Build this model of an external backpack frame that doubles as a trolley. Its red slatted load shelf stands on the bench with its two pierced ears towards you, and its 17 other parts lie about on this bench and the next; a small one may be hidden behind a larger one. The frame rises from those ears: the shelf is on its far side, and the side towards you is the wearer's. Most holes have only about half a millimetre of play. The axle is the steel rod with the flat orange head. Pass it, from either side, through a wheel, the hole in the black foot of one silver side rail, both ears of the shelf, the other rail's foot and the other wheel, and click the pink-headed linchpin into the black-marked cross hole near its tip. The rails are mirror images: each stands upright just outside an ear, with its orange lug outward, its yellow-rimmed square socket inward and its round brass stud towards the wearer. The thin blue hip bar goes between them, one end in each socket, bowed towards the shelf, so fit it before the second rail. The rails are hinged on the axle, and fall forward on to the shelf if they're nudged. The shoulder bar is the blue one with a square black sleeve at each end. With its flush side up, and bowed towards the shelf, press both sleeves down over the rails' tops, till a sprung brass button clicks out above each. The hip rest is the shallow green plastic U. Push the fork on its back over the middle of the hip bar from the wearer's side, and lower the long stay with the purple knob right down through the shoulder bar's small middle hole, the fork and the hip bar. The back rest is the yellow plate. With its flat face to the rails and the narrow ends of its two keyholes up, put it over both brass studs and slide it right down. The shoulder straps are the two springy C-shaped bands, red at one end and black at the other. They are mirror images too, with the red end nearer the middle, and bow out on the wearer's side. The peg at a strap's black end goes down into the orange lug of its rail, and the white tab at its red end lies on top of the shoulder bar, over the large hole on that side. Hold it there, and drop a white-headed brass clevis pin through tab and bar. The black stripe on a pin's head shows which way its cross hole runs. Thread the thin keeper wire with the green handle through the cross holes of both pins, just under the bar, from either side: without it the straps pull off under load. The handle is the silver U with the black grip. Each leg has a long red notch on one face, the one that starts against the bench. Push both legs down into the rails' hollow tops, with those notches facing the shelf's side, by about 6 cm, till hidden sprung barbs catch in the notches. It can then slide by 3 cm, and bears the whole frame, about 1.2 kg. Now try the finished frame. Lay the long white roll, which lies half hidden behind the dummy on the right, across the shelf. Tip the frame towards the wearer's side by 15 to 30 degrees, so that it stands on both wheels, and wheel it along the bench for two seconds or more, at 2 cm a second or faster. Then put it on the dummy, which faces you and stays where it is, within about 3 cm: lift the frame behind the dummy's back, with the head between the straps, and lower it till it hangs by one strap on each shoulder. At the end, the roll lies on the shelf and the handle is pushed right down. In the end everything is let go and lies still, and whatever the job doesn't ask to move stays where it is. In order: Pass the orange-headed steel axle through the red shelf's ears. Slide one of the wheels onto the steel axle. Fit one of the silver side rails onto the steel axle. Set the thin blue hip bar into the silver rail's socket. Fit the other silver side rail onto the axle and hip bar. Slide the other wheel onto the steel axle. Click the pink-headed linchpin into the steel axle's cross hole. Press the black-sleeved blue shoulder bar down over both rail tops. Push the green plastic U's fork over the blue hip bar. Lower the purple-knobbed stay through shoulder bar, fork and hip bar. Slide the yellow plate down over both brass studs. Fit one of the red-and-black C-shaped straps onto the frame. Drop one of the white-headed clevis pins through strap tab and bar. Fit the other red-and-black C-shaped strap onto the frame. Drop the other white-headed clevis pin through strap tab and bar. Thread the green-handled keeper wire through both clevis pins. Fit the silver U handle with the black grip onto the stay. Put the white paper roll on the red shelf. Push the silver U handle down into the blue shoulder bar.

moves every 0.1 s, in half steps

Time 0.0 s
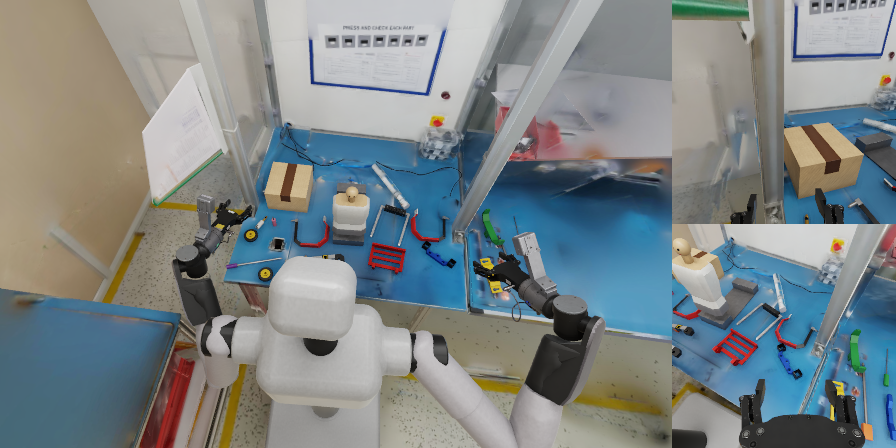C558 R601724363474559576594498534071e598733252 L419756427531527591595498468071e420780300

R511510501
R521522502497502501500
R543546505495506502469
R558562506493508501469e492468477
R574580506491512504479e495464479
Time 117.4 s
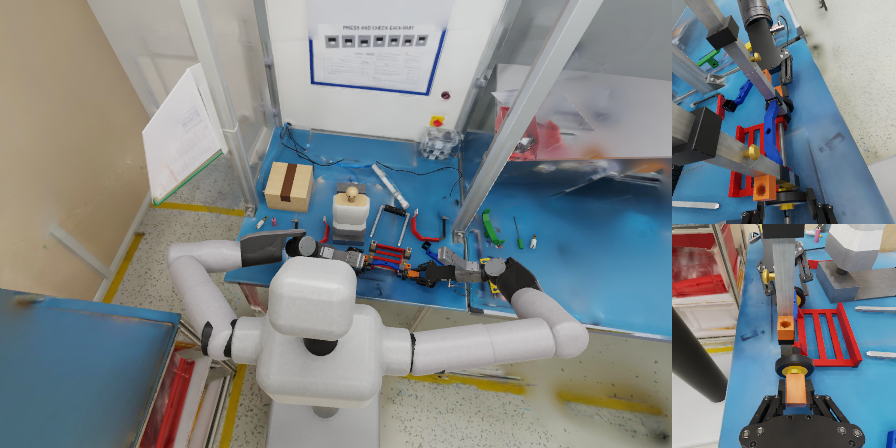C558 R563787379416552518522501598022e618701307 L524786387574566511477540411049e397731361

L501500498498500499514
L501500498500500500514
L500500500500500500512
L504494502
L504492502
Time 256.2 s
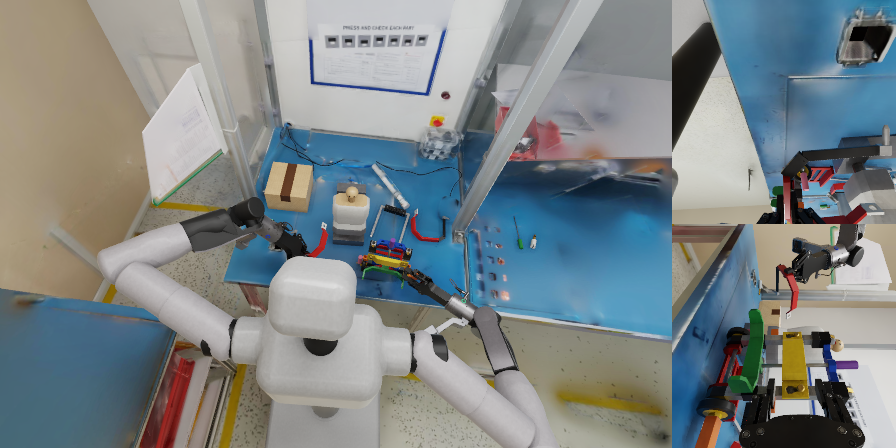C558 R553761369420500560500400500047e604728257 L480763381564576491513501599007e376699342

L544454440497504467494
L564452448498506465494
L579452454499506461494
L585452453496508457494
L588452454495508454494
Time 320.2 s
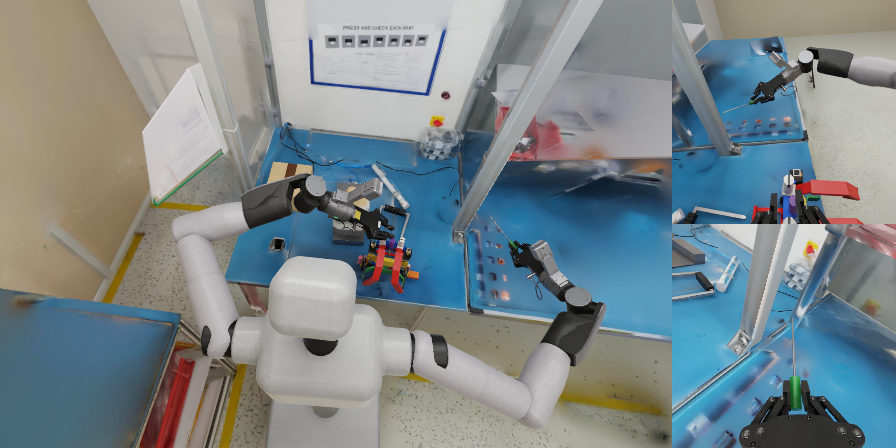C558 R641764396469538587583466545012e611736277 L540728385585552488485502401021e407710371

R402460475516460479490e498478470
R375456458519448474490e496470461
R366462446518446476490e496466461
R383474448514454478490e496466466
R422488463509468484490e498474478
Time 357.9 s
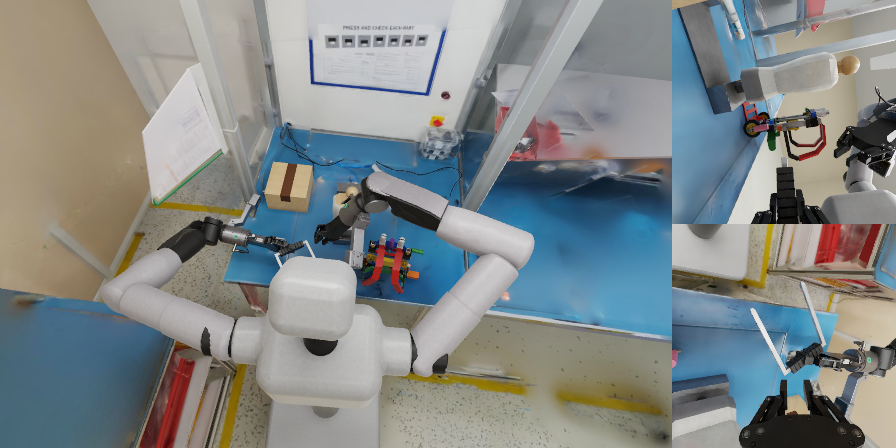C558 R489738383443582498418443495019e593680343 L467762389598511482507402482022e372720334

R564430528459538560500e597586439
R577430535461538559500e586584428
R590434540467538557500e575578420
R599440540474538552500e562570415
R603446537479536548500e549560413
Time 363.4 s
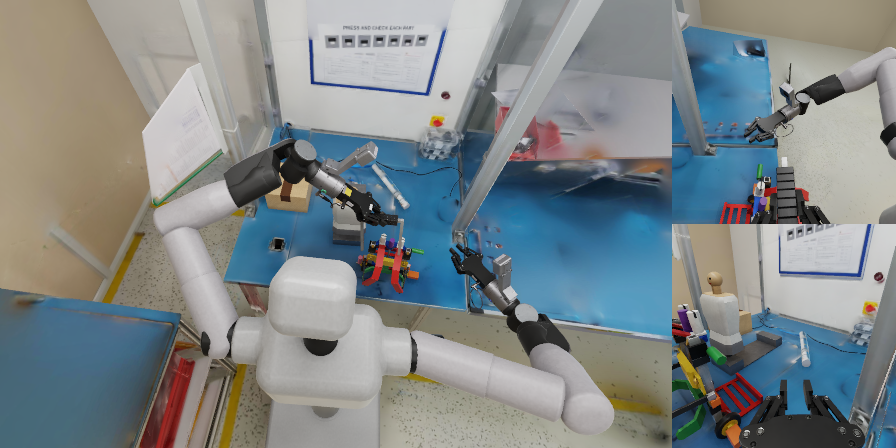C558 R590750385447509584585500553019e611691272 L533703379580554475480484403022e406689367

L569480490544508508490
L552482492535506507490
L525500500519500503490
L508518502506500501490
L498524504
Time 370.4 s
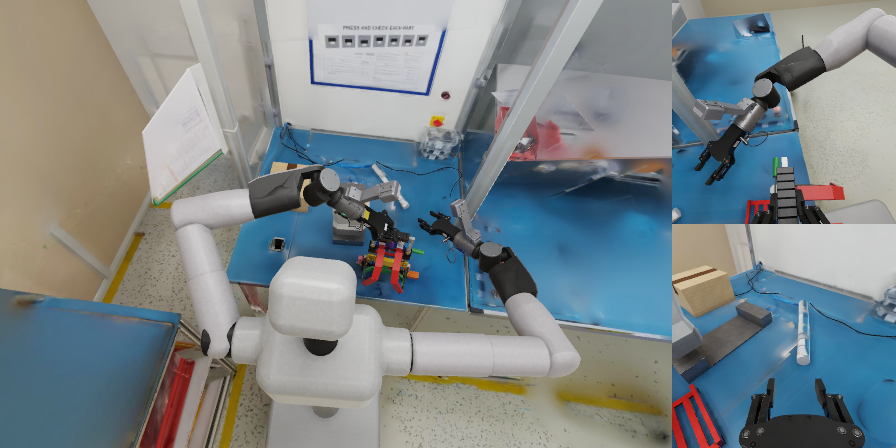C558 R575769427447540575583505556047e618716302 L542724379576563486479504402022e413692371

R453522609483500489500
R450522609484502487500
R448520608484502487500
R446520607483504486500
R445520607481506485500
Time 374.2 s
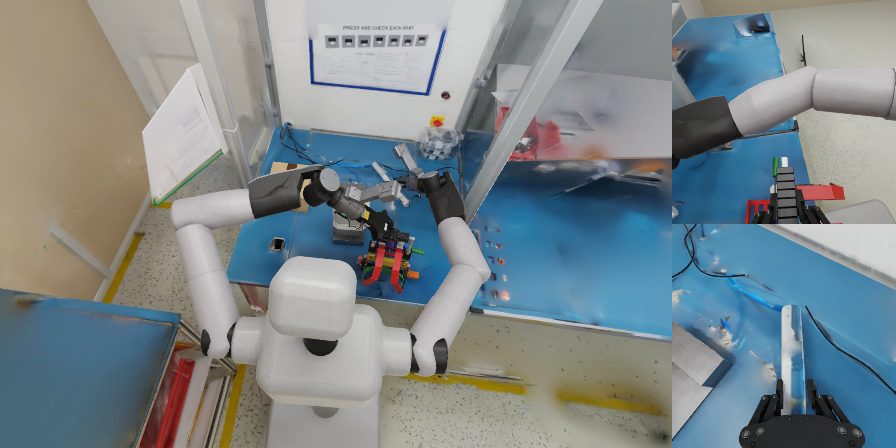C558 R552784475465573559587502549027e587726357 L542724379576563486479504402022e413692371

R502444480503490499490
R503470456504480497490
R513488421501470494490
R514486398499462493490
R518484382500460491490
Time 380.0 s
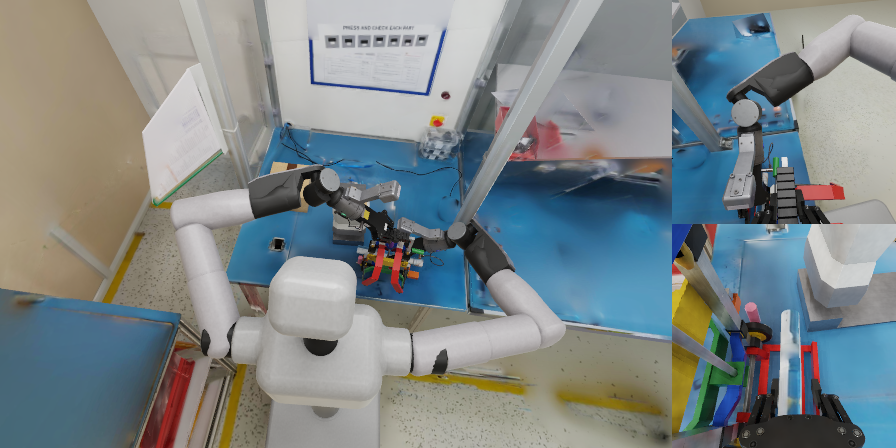C558 R545784397430570514520501598038e617716315 L542724379576563486479504402022e413692371

R513476498
R520458497
R523446499
R522450501
R518460501
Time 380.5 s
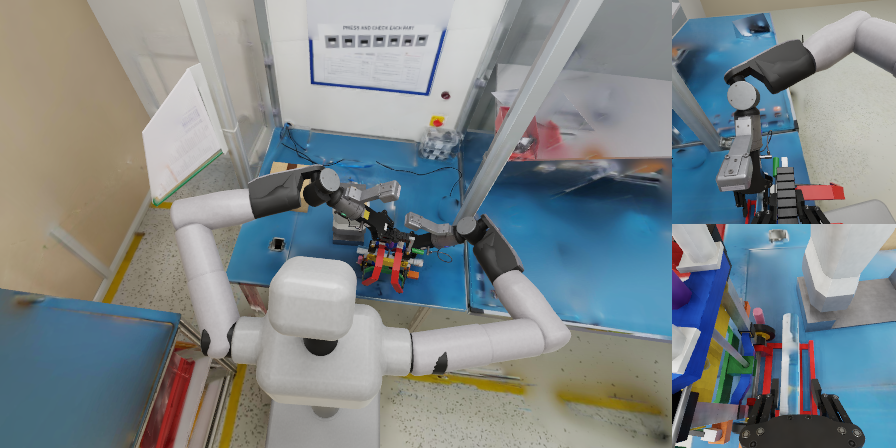C558 R550775396430570513520502598038e618714312 L542724379576563486479504402022e413692371

R509478500
R504490502
hold
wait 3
R502496508499500502500e500504504
R504496522501502507500e497516514
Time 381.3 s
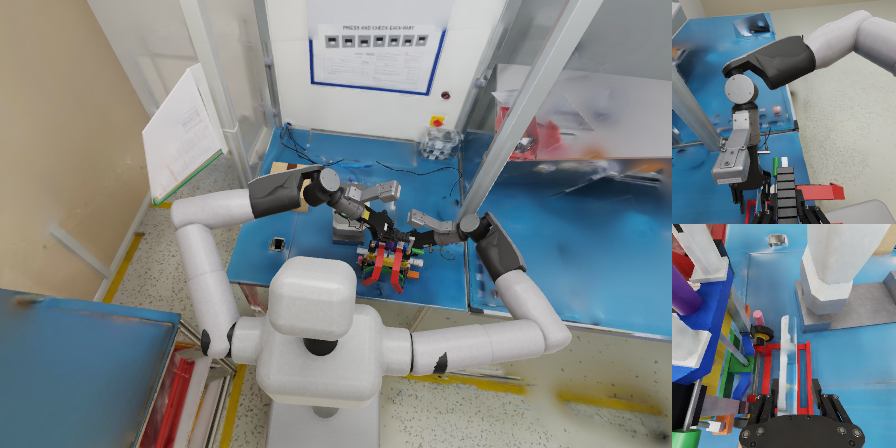C558 R551772398429569514520501598038e618714311 L542724379576563486479504402022e413692371

R504500534501504512500e494528519
R505506525497504510500e495528518
R503510511e497516510
R502508501
R500504500
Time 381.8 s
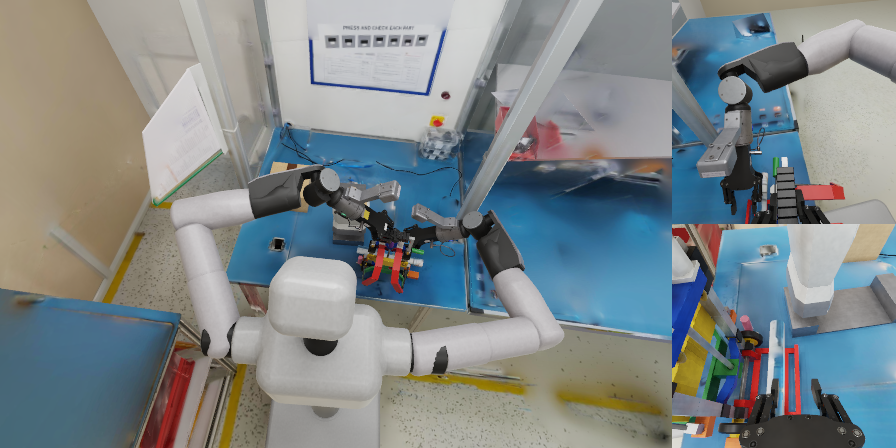C558 R551772402426565515522503597038e617718314 L542724379576563486479504402022e413692371

hold
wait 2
R503502506502500501500
R505500512502502505500
R506500522501504510500
R510500528501504512500
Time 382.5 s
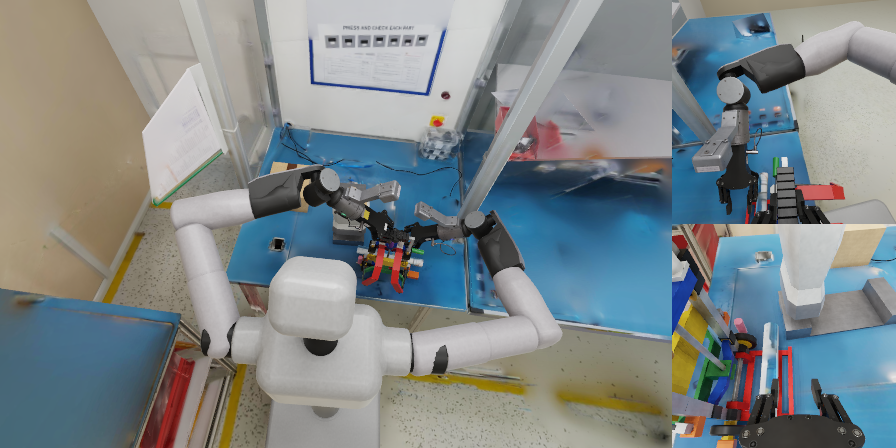C558 R552772404424562517523502597038e617719315 L542724379576563486479504402022e413692371

R518496526504508514500
R526492523508514518500
R539490516510518519500
R544492510510520519500
R546488507510522519500
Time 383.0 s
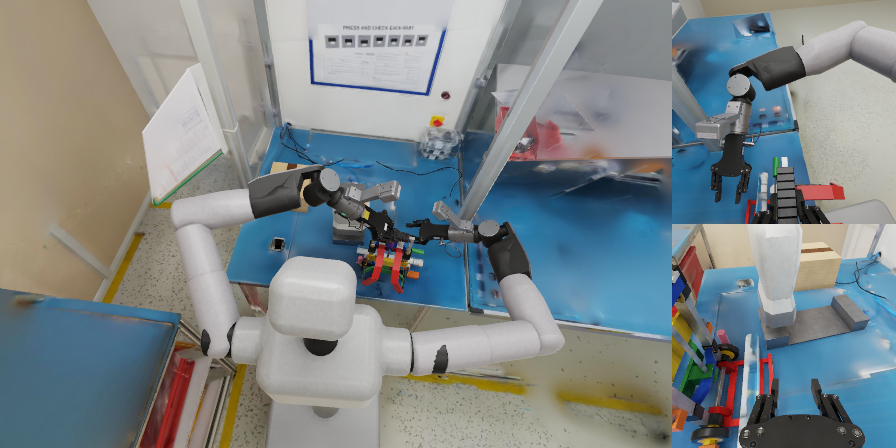C558 R559768410417545532535499593038e617719311 L542724379576563486479504402022e413692371

R548488503510522519500
R549488497511522517500
R550490495511524517500
R550488488512526520500
R550488484512526520500
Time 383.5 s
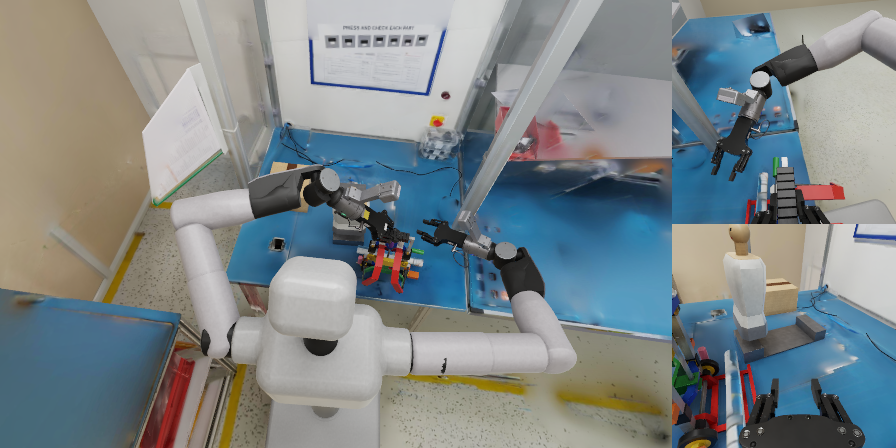C558 R571762410419524554555496583038e619715301 L542724379576563486479504402022e413692371

R555486473512530520500
R558480468514534521500
R559480459513534518500
R557480453511534517500
R542486461507526513500
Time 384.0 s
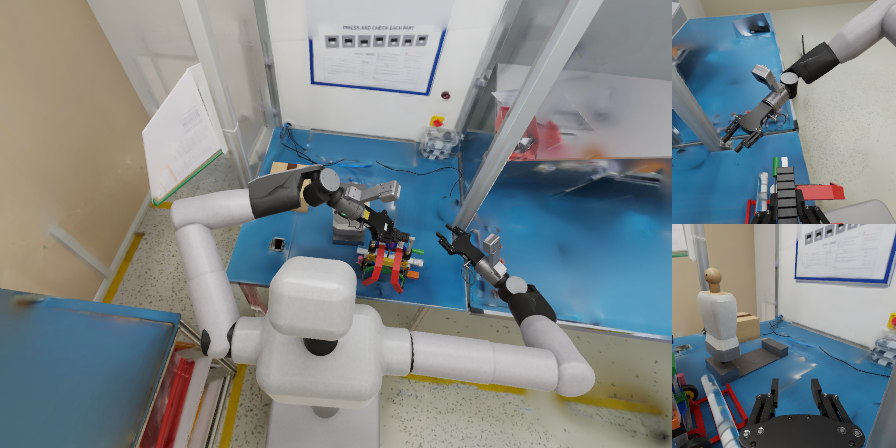C558 R585755403436502577577498564038e618706289 L542724379576563486479504402022e413692371

R527494471502518508500
R512496486500508504500
R503502495
hold
hold
L502482501
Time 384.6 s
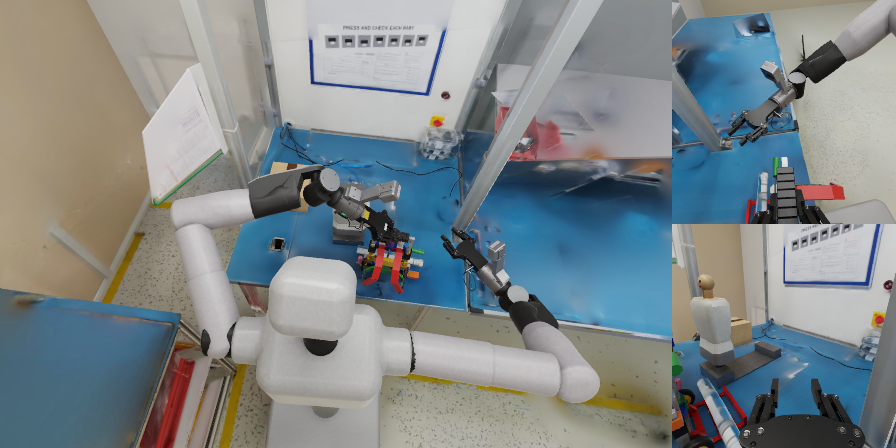C558 R588754400441500581581500559038e618704287 L542724379576563486479503402022e413691371

L503464504497500501490
L507454504
L512450502500502500490
L524468497
L535474498
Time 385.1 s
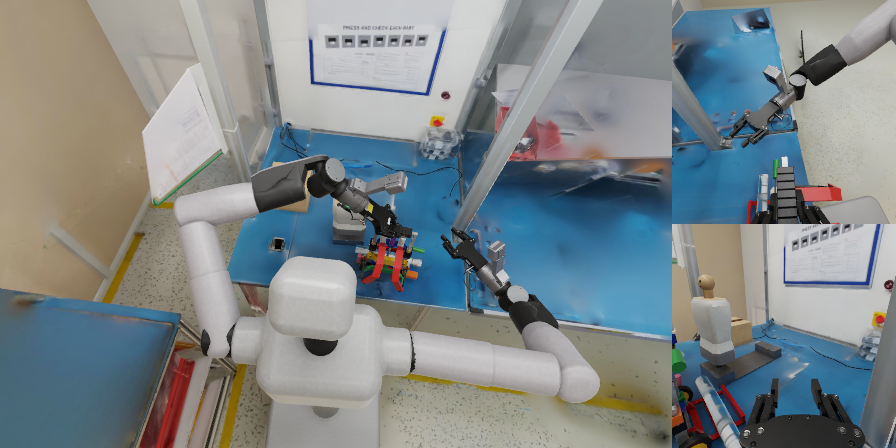C558 R588754400441500581581500559038e618704287 L544719380574566484479501402022e417688371

L540478494
L540478494
L532486495
L526494494
L517504493501502494490
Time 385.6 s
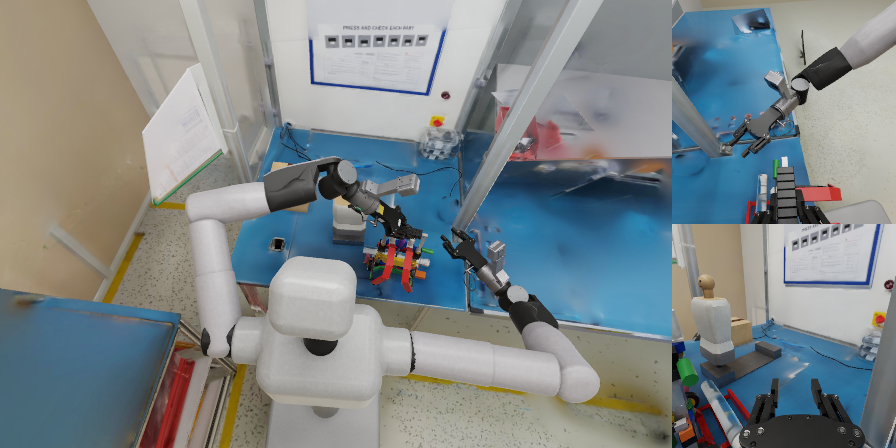C558 R588754400441500581581500559038e618704287 L550720380574566485479502402022e422688372

L510510494
L501508482507502495490
L497504471514500496490
L495504463516500495490
L494504465516502495490
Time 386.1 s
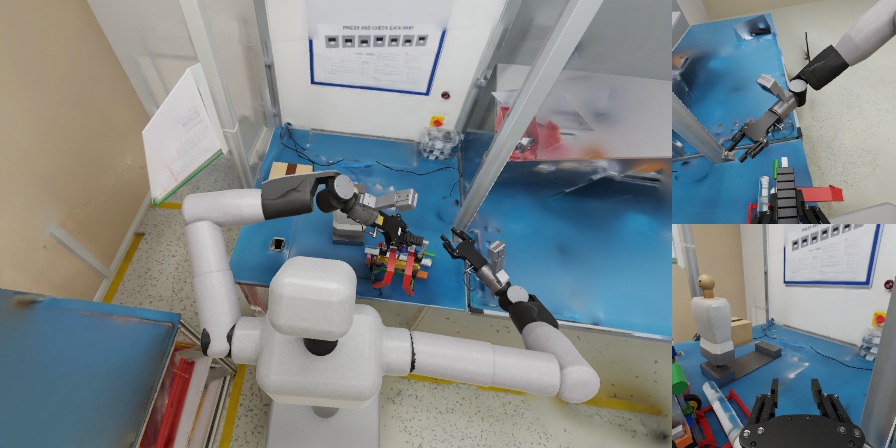C558 R588754400441500581581500559038e618704287 L550722374577564491479512403022e419689372

L494506469515502497490
L495508472515500497490
L495508472518500496490
L493510471518500496490
L492512473518500496490
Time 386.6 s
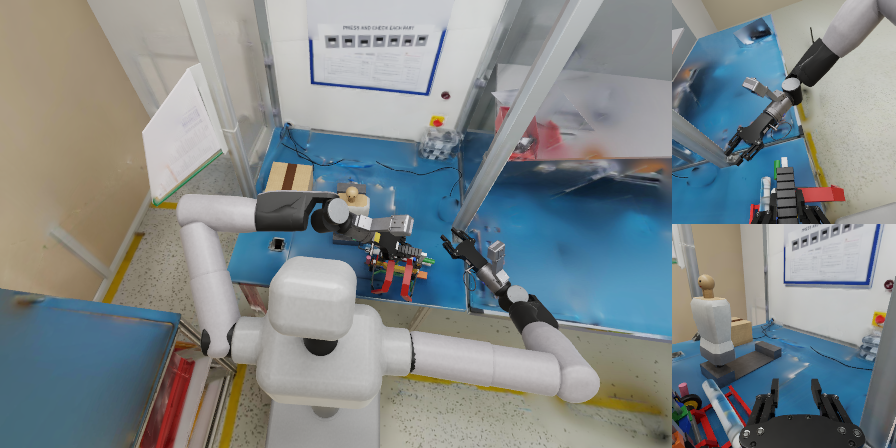C558 R588754400441500581581500559038e618704287 L549724367579562500479526406022e416690371

L492514473516500495490
L493512467514502496490
L495512463514502496490
L497512469515502497490
L495514472513502498490
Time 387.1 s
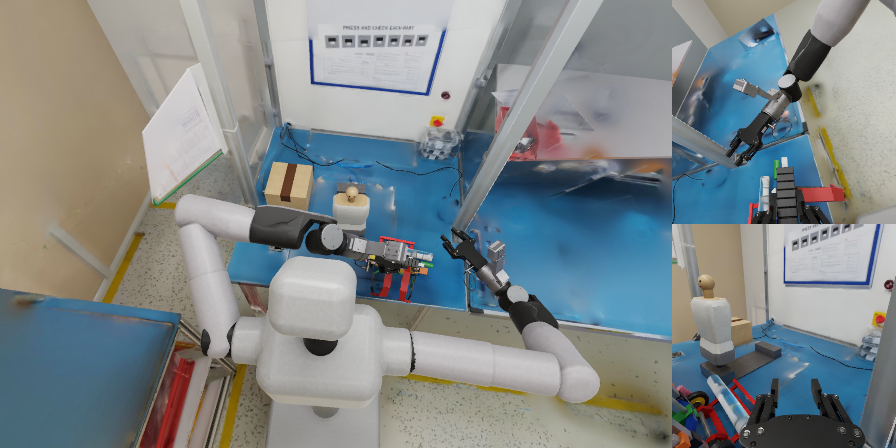C558 R588754400441500581581500559038e618704287 L547727361580559509481540410022e415691371

L499508490507502499490e501512503
L503502504e501510503
L507498513
L506498515
L506498515
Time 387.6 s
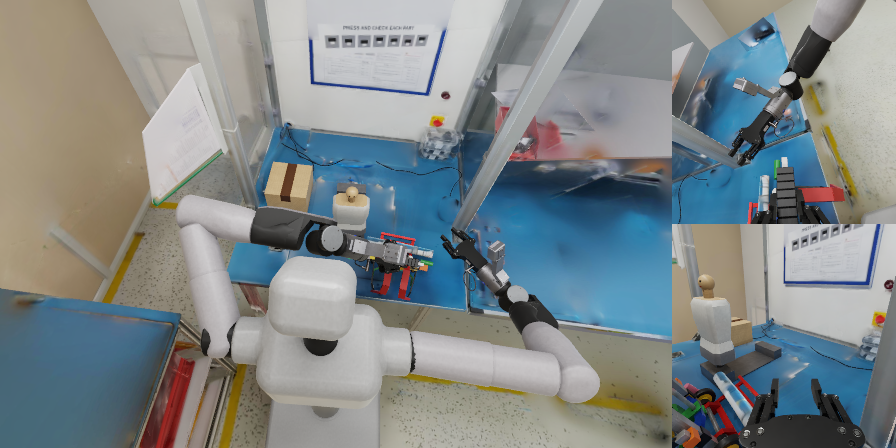C558 R588754400441500581581500559038e618704287 L547728363580559510480542412022e415692372

L506498515
L506498515
L506498515
L506498515
L506500515
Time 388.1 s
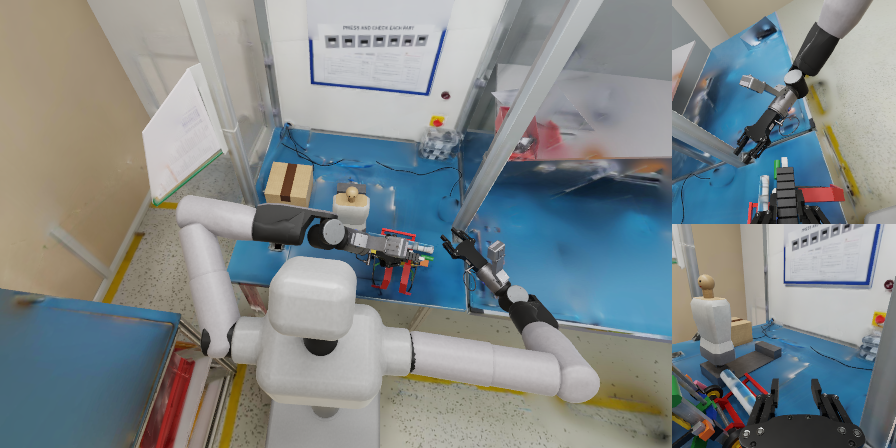C558 R588754400441500581581500559038e618704287 L548728367580559510480542411022e415692372

L506498515
L504498514
L505498512
L506498515
L506498515
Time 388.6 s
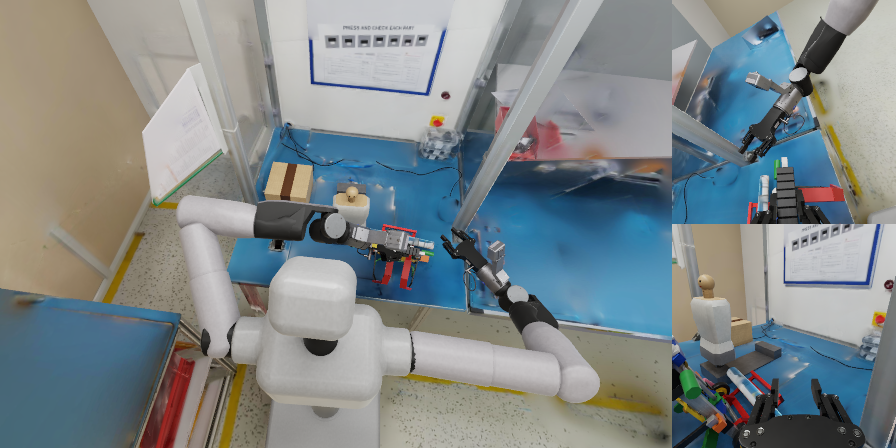C558 R588754400441500581581500559038e618704287 L549728371580559510480542411022e415692372

L506498515
L506498515
L506498515
L506498515
L507498513
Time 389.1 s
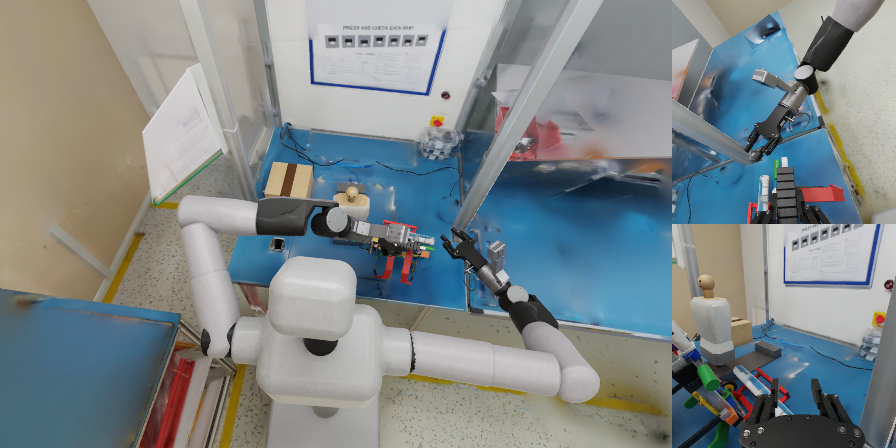C558 R588754400441500581581500559038e618704287 L550728375580559510480542411022e416692372

L507498513
L506498515
L506498515
L506498515
L505498512
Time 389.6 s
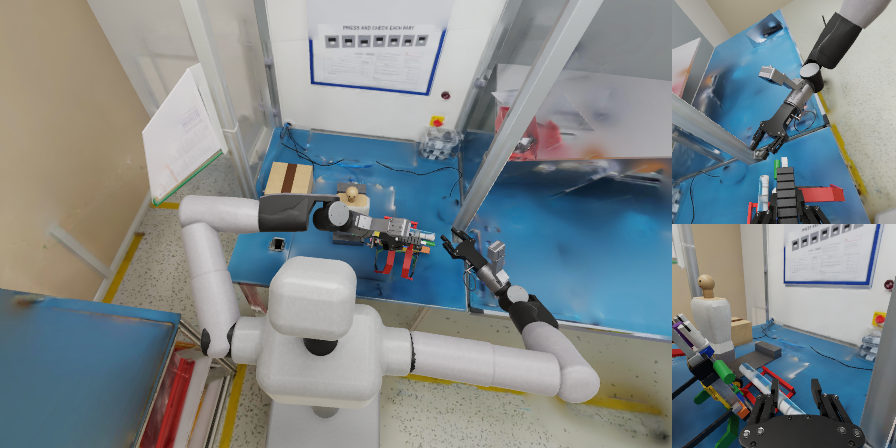C558 R588754400441500581581500559038e618704287 L551728379580559510480542411022e416692372

L505498512
L507498513
L506498515
L505498507
L505498507
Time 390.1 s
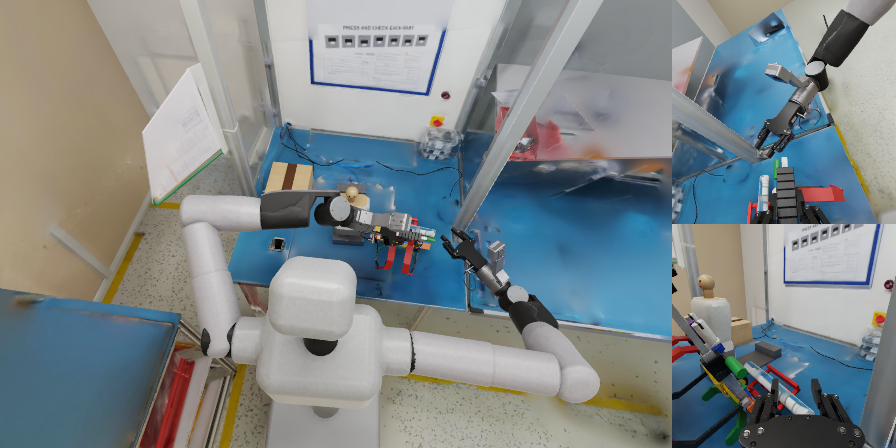C558 R588754400441500581581500559038e618704287 L552728383580559510480542411022e417692372

L504498509
L505498507
hold
hold
L502498496
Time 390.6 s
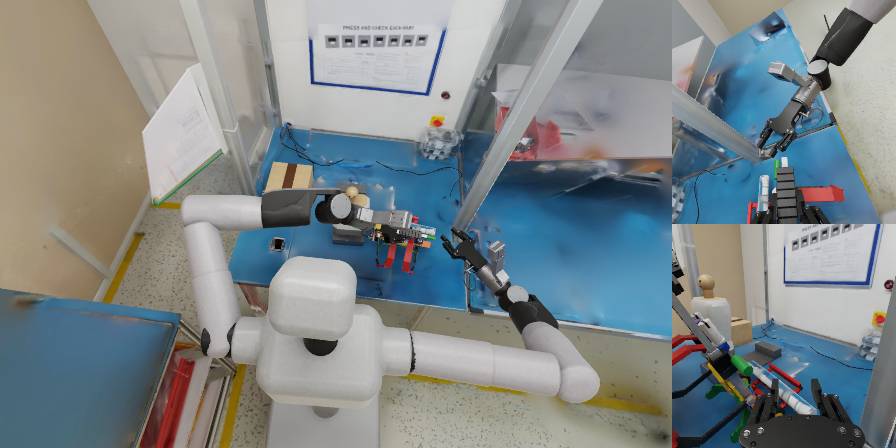C558 R588754400441500581581500559038e618704287 L552728384580559510480542411022e418692372

L502498496
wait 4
L498498499
L494498499
L495498502
L496498503
hold
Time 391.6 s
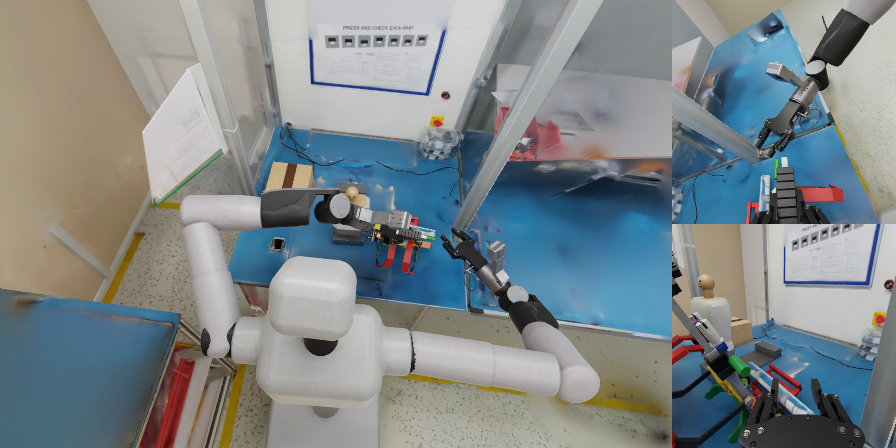C558 R588754400441500581581500559038e618704287 L551728384580559509479542411022e417691372

hold
hold
hold
hold
L498500508
L497500514
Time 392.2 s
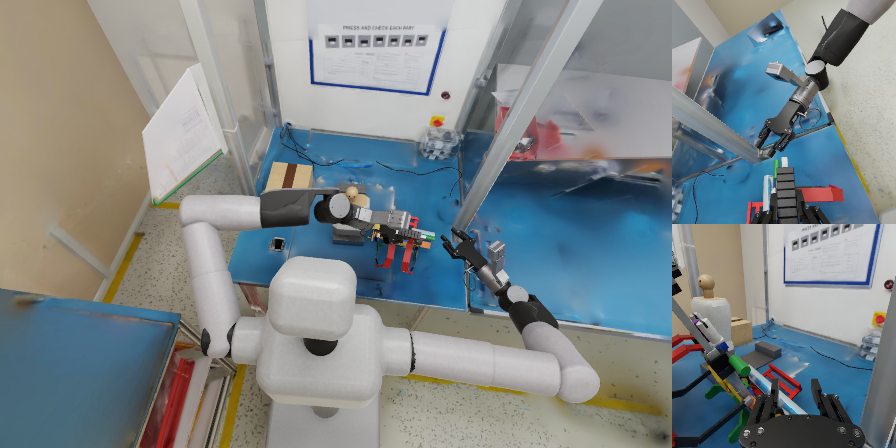C558 R588754400441500581581500559038e618704287 L551728384581559509479542411022e417691372

L497500519
L498500521
L499500522
L501500523
L504500522
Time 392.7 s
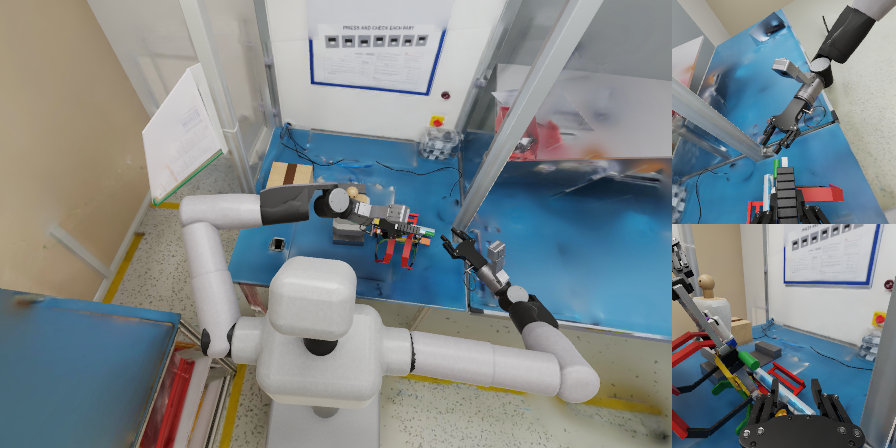C558 R588754400441500581581500559038e618704287 L551728388581559509479541411022e417691372

L505500521
L506500519
L506500519
L506500519
L504500518
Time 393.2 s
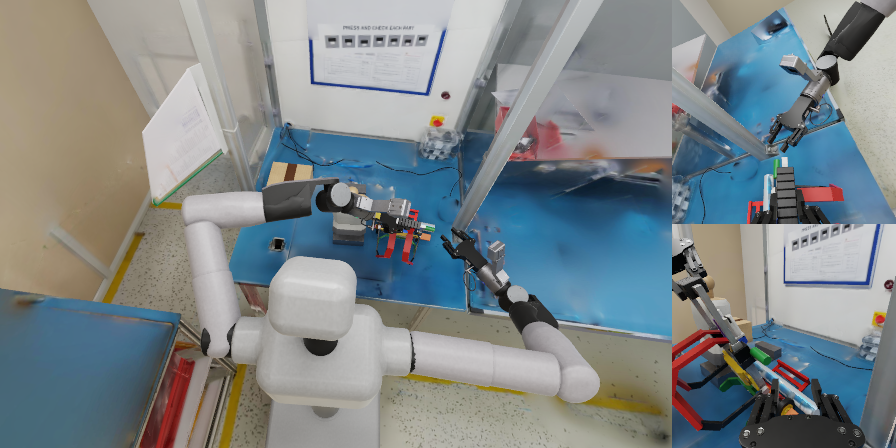C558 R588754400441500581581500559038e618704287 L552728393581559509480542411022e419691373

L504500518
L506500519
L506500519
L504500518
L504500518
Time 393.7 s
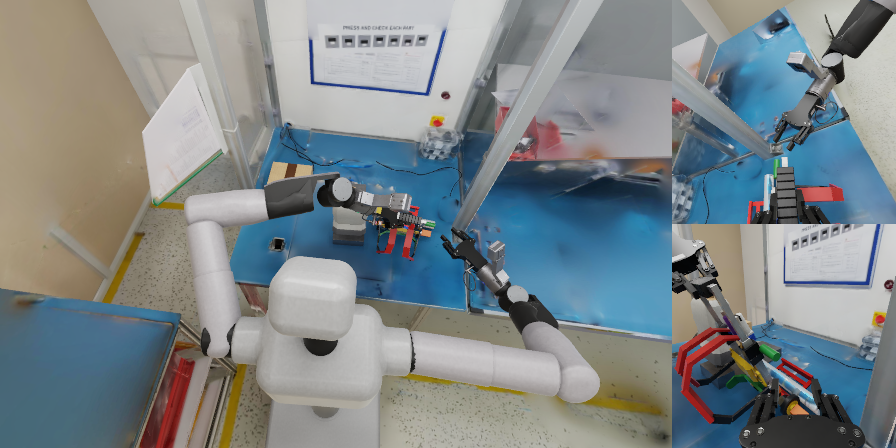C558 R588754400441500581581500559038e618704287 L553728397581559509480542411022e420691373

L506500519
L505500521
L506500519
L506500519
L506502519
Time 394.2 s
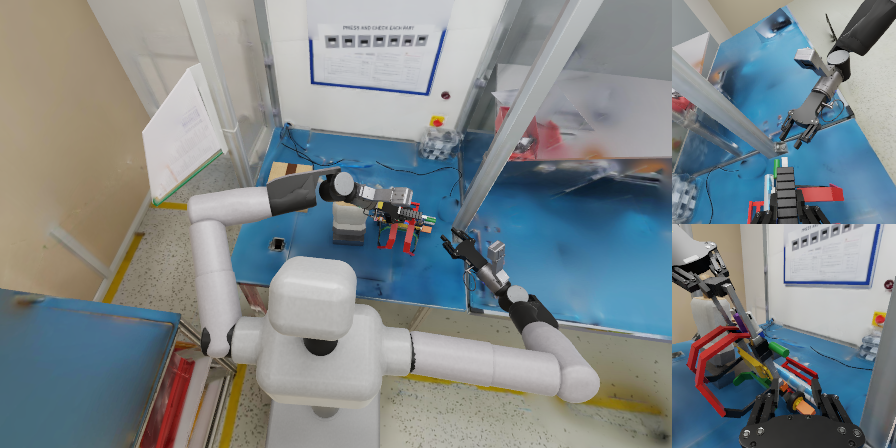C558 R588754400441500581581500559038e618704287 L554728400580559509479542411022e422691373

L506500519
L504500518
L503500511
L503500511
L504500514
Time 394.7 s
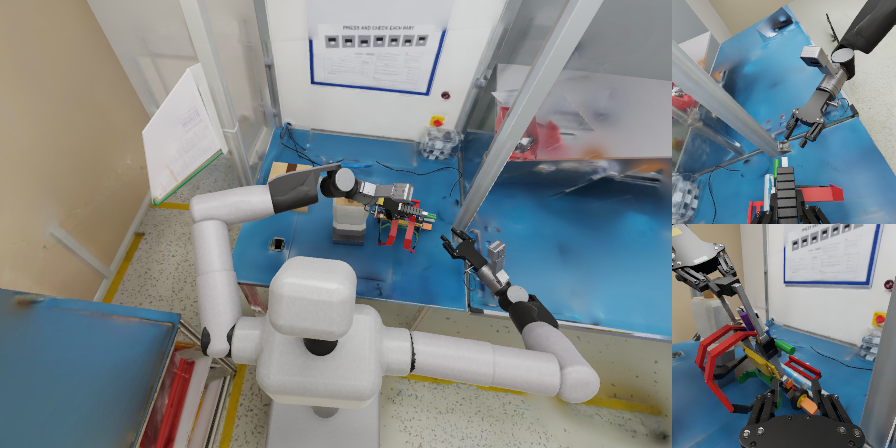C558 R588754400441500581581500559038e618704287 L555728404580559509479542411022e423691374

L504502514
L504500514
L504500514
L503500511
L503500506
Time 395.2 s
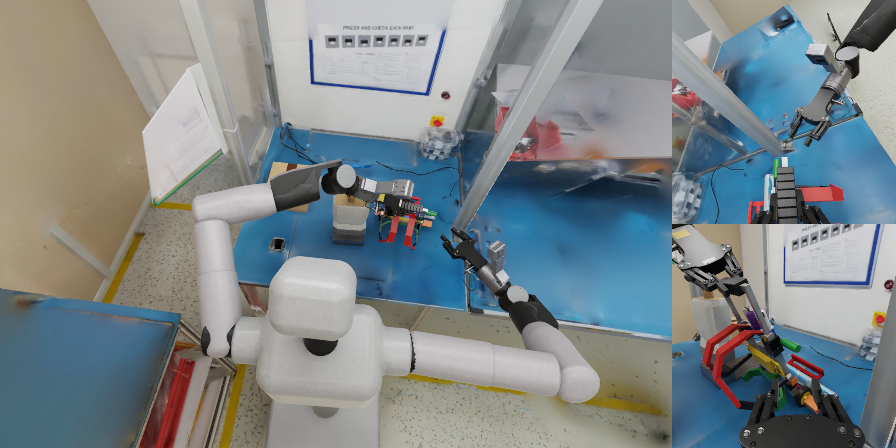C558 R588754400441500581581500559038e618704287 L555728406580559509480542411022e425691374

hold
hold
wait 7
L500492500490500501490
L500484500480500503490
L500478500478500504490
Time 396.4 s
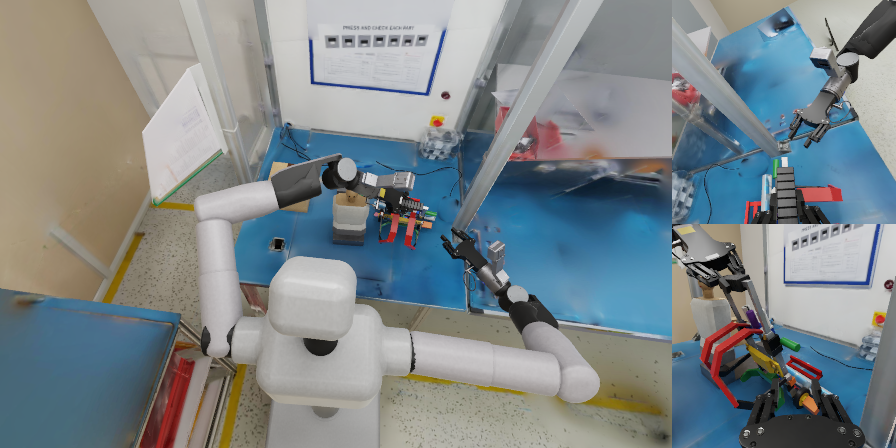C558 R588754400441500581581500559038e618704287 L555726407580560504479534408022e427691374

L501480498479500505490
L503484499479500505490
L502486501478500506490
L502488501477500506490
L501490498477500506490
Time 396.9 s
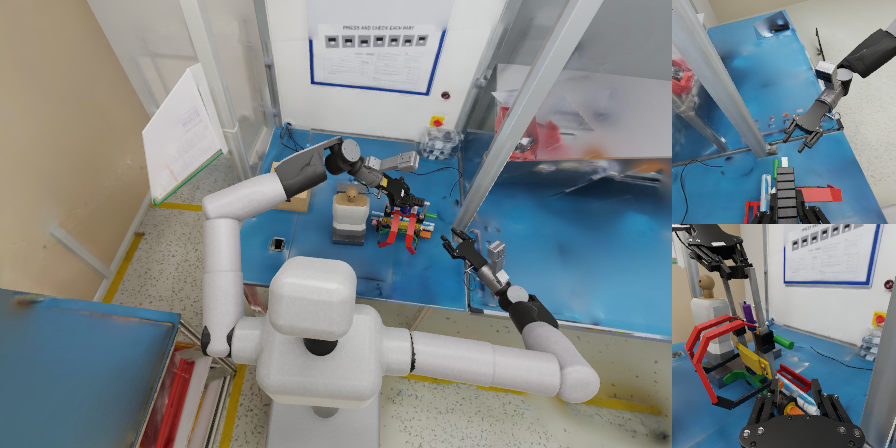C558 R588754400441500581581500559038e618704287 L555722408577563493479515403022e433689374

L501494498477500506490
L503494495475502505490
L501498494485502503490
L502502492495502502490
L500502491
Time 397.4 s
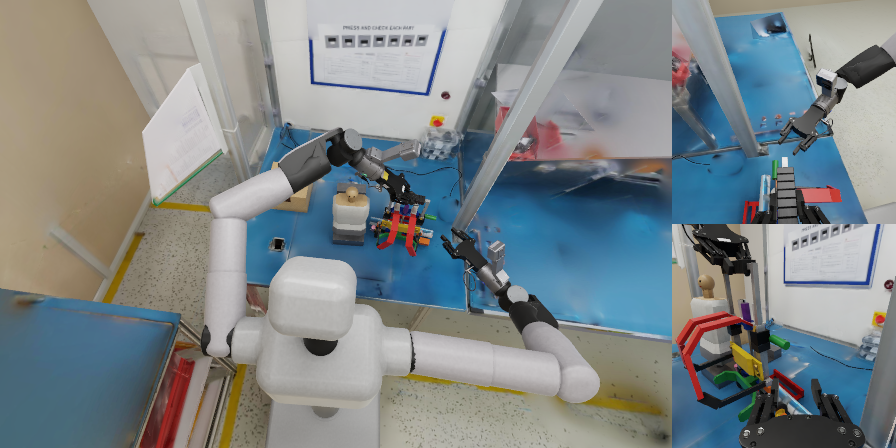C558 R588754400441500581581500559038e618704287 L555721409576564486479504402022e437688374

L500502491
L500502491
L500502491
L500502491
L500502491
L499502493
L499502493
L499502493
L501502494
L500502496
L500502496
L500502496
L500502496
L500502496
L500502496
L500502496
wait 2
L499502497497500501514
L499502497497500501510
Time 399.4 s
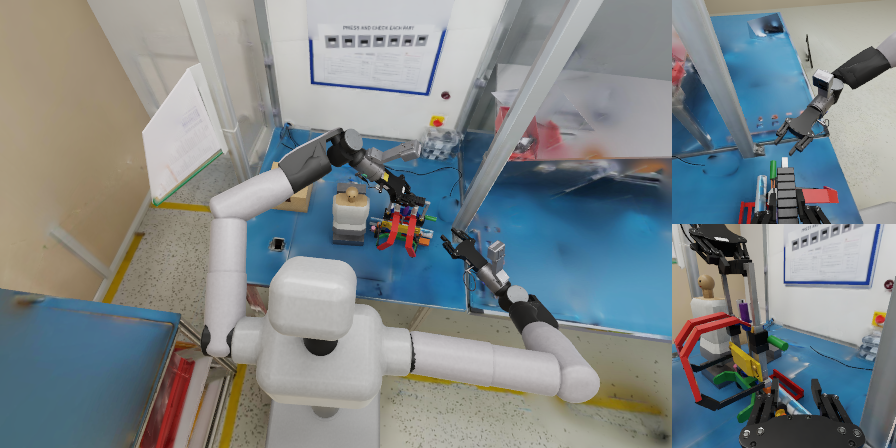C558 R588754400441500581581500559038e618704287 L556721407575564484477501403027e437688374

L501500503500500500507
L499500511
L499500511
L499500511
L499500511
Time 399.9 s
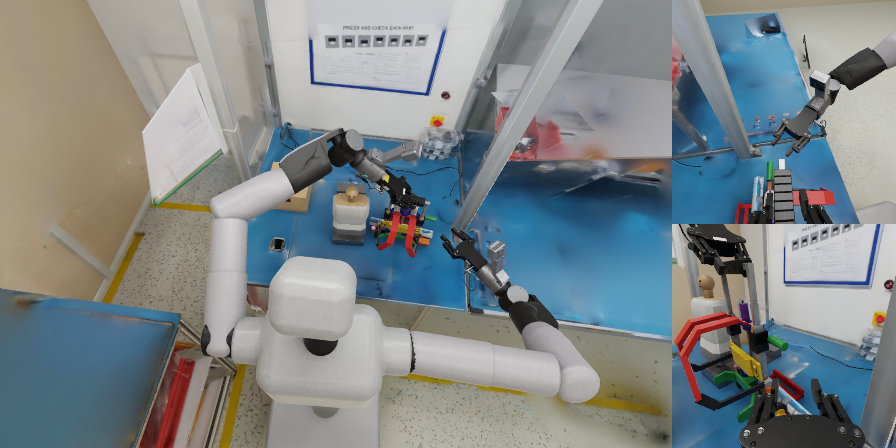C558 R588754400441500581581500559038e618704287 L556721406575564483477501403031e438688374

L499500511
L499500511
L498500508
L499500506
L498500504
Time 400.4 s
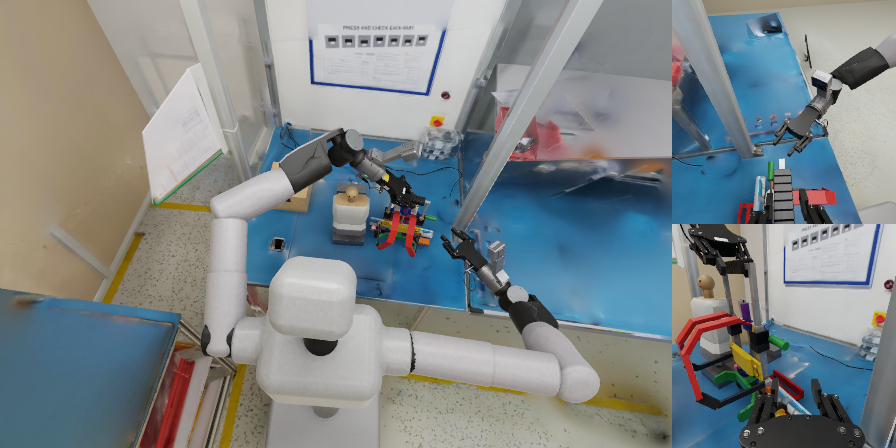C558 R588754400441500581581500559038e618704287 L556721407575564484477501403031e438688374

L498500504
L498500504
L500500504
L500500504
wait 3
L499500506
L501500510
